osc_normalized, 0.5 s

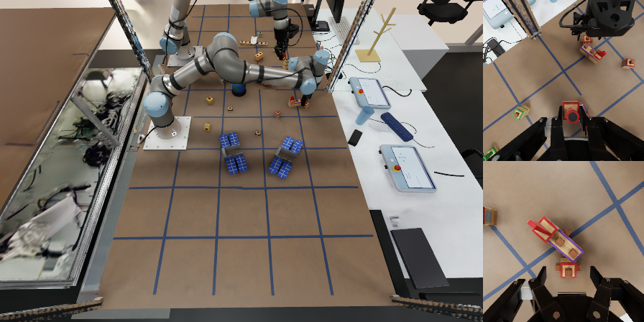R 837 -168 43, -1 0 -100, 59 81 0, 80. L 685 46 207, 20 -13 -97, -58 -81 -1, 31. Camera 434 -1131 991, -1 49 -87, 100 -1 -1

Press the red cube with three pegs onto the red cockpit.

[-0.001, -0.001, -0.078, 0.000, 0.000, 0.000, -0.81, 0.000, 0.000, 0.000, 0.000, 0.000, 0.000, 1.00]
